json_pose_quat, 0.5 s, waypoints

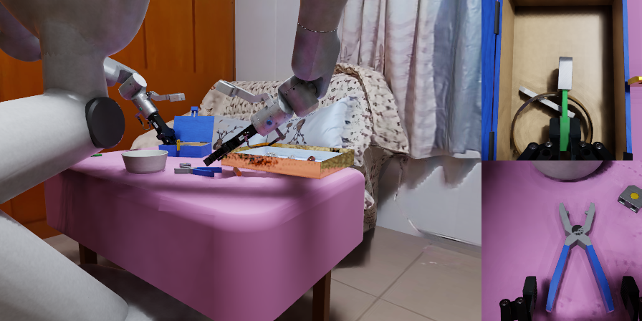R 218 -214 44, -5 81 -58, 100 7 0, 68. L 470 62 28, 11 -57 -81, -99 -10 -6, 7. Camera -518 -566 180, 92 35 -17, 36 -93 -1
{"right": {"position": [0.218, -0.214, 0.044], "rotation": [0.331, -0.608, -0.651, -0.313], "gripper": 0.068}, "left": {"position": [0.470, 0.062, 0.028], "rotation": [0.183, 0.699, -0.646, 0.246], "gripper": 0.007}}

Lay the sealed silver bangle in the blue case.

{"right": {"gripper": 0.069}, "left": {"position": [0.467, 0.061, 0.024], "rotation": [0.181, 0.701, -0.647, 0.241], "gripper": 0.019}}
